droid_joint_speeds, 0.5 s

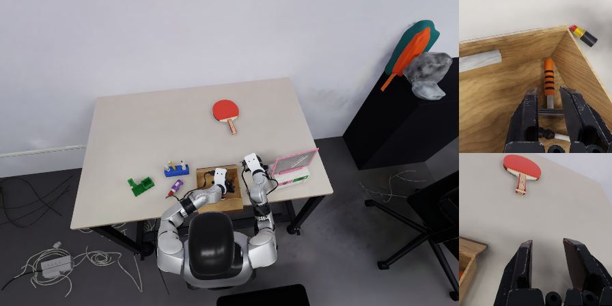R joints -32 -18 0 -11 -22 63 27, 416 -168 127, 92 6 -38, 20 -91 35, 30. L joints -52 18 -55 14 -90 25 44, 356 -56 41, 67 -41 -62, -32 -91 25, 21. Camera -134 -40 1051, 54 -2 -84, -5 -100 -1

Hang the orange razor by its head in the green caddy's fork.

[0.00, 0.00, 0.00, 0.00, 0.00, 0.00, 0.00, 0.64, -0.05, -0.12, -0.03, 0.28, 0.09, -0.04, -0.17, 0.76]
